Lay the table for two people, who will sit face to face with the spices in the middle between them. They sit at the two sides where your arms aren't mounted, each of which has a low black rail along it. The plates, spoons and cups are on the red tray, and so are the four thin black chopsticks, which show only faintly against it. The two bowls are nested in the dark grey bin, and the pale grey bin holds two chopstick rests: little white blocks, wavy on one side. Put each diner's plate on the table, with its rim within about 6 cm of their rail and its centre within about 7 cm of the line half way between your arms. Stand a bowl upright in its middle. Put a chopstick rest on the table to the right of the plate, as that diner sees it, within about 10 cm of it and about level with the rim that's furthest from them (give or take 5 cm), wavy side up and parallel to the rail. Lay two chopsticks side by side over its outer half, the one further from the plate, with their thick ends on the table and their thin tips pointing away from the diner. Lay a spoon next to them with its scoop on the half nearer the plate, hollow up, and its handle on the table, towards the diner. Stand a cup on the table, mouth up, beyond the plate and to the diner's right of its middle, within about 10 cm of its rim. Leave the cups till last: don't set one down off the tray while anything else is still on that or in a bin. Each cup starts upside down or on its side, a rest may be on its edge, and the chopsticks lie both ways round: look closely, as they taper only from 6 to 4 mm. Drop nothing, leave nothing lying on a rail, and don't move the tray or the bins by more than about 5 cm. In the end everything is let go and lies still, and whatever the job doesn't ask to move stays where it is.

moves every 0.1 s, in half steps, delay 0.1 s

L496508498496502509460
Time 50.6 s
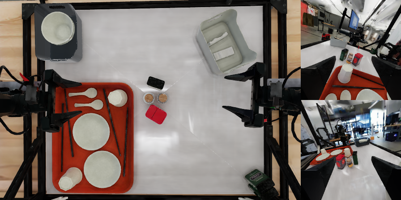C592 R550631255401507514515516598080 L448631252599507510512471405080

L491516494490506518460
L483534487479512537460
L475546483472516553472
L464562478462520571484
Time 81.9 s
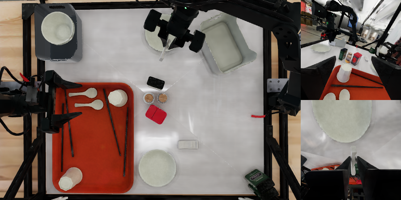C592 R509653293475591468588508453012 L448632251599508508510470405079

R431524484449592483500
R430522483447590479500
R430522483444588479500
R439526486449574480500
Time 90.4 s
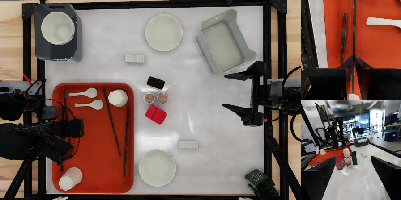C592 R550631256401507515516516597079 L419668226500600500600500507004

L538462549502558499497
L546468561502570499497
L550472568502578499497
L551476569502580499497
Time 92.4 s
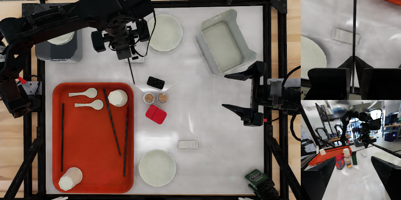C592 R550631256401507515516516597079 L476665301499600497401499484004

L517538520500524500497
L508530509500510500497
L501520502
L502514499
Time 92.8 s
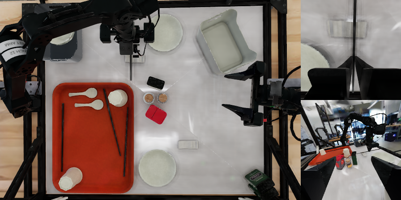C592 R550631256401507515516516597079 L479672305499600497400499500004

L500506500
hold
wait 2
L500500500500500500514
L500500500500500500509
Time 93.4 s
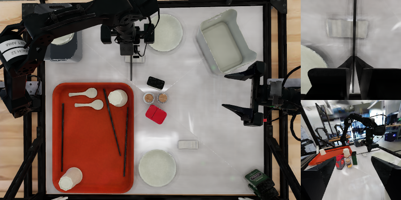C592 R550631256401507515516516597079 L479673305499600497400499500005

L500494500500500500506
L500488500
L499472491
L497458483502498499500
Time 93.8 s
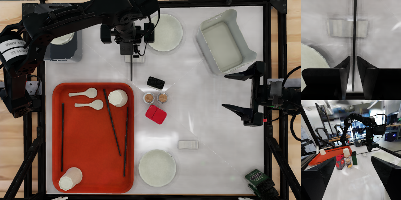C592 R550631256401507515516516597079 L479672305499600497400499500013

L492450450502496499500
L487450423502494499500
L483456390500492500500
L480458375500490500500
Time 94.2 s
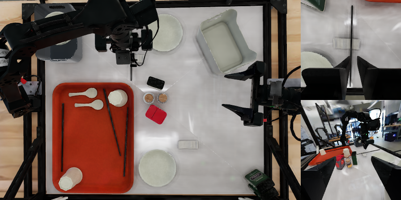C592 R550631256401507515516516597079 L477662293499600498400499498013

L478462367500490500500
L478462367500490500500
L475468367500490500500
L475474364500490500500
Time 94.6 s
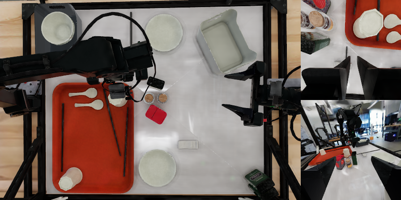C592 R550631256401507515516516597079 L473654267499600498400499491013

L475490364500490500500
L477506366500490500500
L477524366500490500500
L478534367500490500500
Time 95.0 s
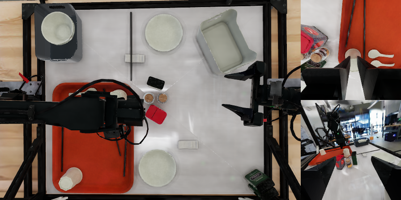C592 R550631256401507515516516597079 L468653240499600499401499484013

L481538380500492500500
L483536390500492500500
L487526423
L490518447
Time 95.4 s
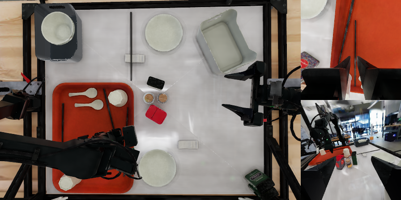C592 R550631256401507515516516597079 L465660217499600499402499479013

L498508478
L500504493
hold
hold
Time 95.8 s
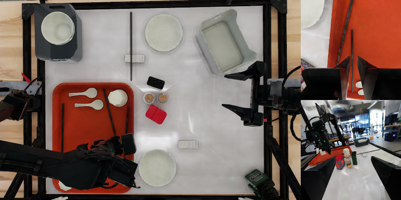C592 R550631256401507515516516597079 L464662212499600499402499478013

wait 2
L501508497
L501518497500498500500
L502534496
L506544494
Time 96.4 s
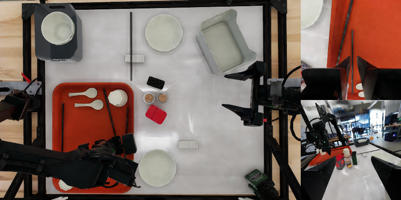C592 R550631256401507515516516597079 L464664212499600499403499478013

L504546495
L502540496
L500528500
L500518500
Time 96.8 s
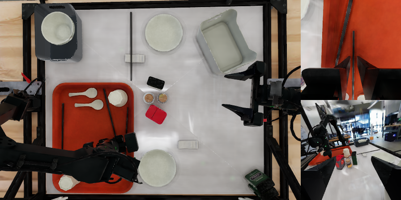C592 R550631256401507515516516597079 L465673211499600500403499478013

L500506500
hold
L498502501501498502488
L500502500500498500488
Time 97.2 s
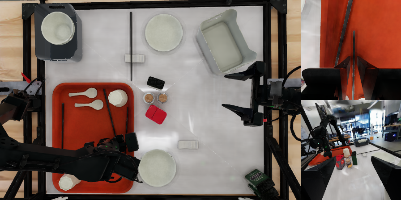C592 R550631256401507515516516597079 L465674211500600500403500477008

hold
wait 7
L498496501
L497488502
L503472501500496500497
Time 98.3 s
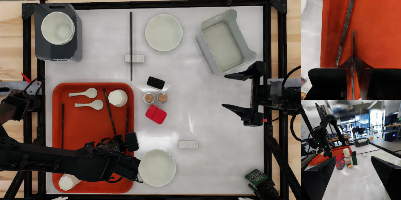C592 R550631256401507515516516597079 L465673211500600500403500477003

L507460500500492496497
L526442500493472485497
L540432503488454474497
L563420505479432463497
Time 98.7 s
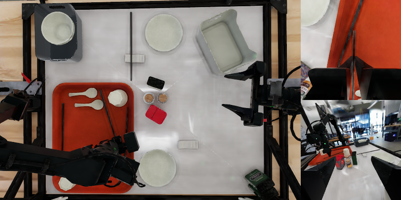C592 R550631256401507515516516597079 L468665211505600498406504465003

L575414507473420458497
L583416507464412459498
L583422507458412460497
L584434506453414466497
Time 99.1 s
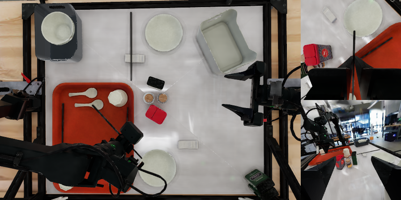C592 R550631256401507515516516597079 L483649212536593491443515419003

L585440508447416469497
L588452508445418476497
L590462507442418483497
L590482507439418489497
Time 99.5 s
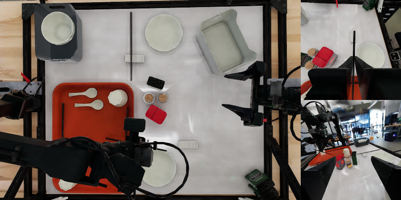C592 R550631256401507515516516597079 L500639214559580490500488401003

L590498507437420495497
L590522507437420502497
L592536508438418506498
L590554507440418510497
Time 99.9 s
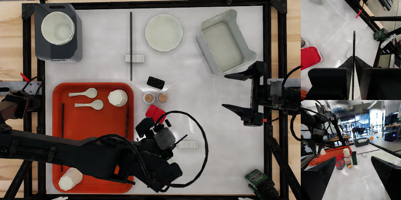C592 R550631256401507515516516597079 L518641215565575495551451429003

L585564508444422512497
L571578507455436512497
L556584507466446510497
L535580504479466508497
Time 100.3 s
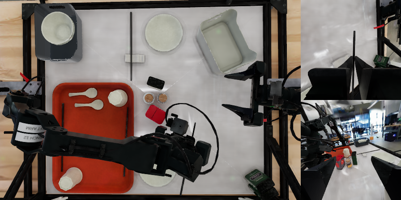C592 R550631256401507515516516597079 L533656217560580501579441483003

L522570501490482506497
L510550501498494504498
L504532500499496503498
L502518499
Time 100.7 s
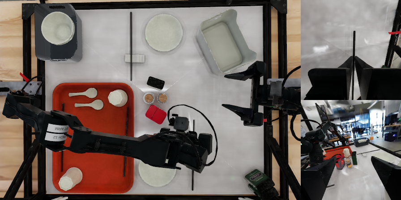C592 R550631256401507515516516597079 L537670217556583503583444497003

L502512499
hold
hold
hold
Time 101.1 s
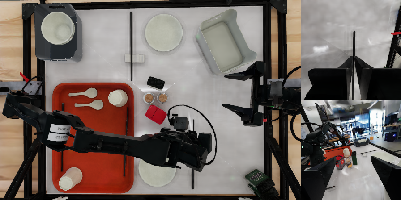C592 R550631256401507515516516597079 L537672217556583503583444497003

hold
L498500501499500503514
L498498501501500502509
L497494499500500500507
L496488500
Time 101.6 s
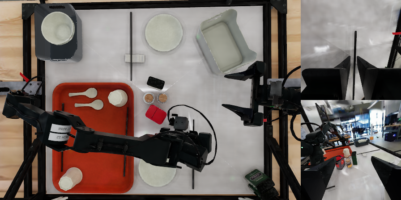C592 R550631256401507515516516597079 L537672217555583504583445497012

L478478499499500503500
L466468498499500506500
L436466500501502509500
L412466503500502512500
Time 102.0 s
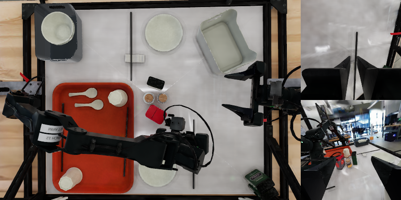C592 R550631256401507515516516597079 L531667217553584504585447497012

L387474505498500515500
L375478504497500518500
L367484506497500518500
L367484506499500517500
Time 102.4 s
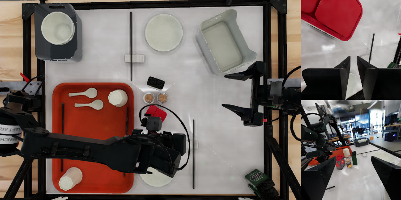C592 R550631256401507515516516597079 L509662218544590503590456497012

L365488507500500519500
L364490506498502520500
L364492506498502520500
L365496507498500520500
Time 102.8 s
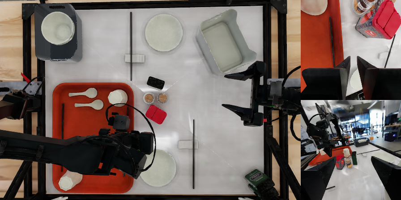C592 R550631256401507515516516597079 L481659219532595502595468497012

L364498506497500518500
L364502506497500518500
L364506506498502520500
L365508507498500520500
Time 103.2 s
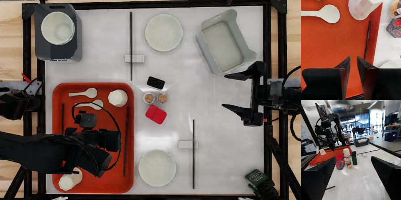C592 R550631256401507515516516597079 L454658221520598501598480497012

L364508506498500520500
L364510506498500520500
L376510505499502517500
L388510507498500515500
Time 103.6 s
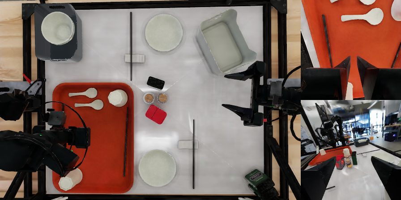C592 R550631256401507515516516597079 L427660222507600500600493497012

L421506503498500511500
L449504502498500508500
L477500501
L491498501
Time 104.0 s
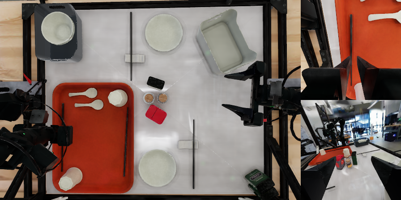C592 R550631256401507515516516597079 L413661223500600499600500497012

hold
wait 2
L502506499
L501516497
L501534497
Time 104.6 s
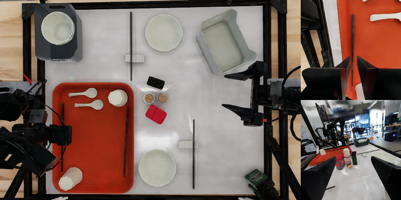C592 R550631256401507515516516597079 L412662223500600499600500497012

L501546497502500499500
L502546499
L501540497
L500528500
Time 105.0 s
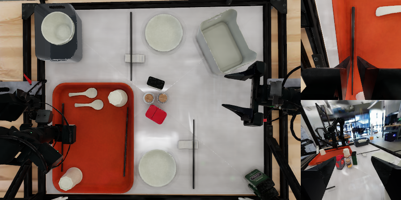C592 R550631256401507515516516597079 L412670222500600500600500497012

L500518500
L500506500
hold
L500500500499500498488
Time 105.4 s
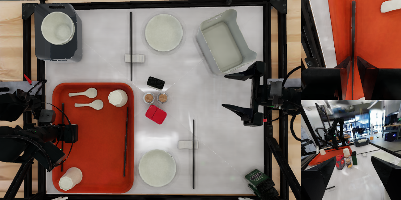C592 R550631256401507515516516597079 L412674222500600500600500497012

L500500500500500500488
hold
hold
hold
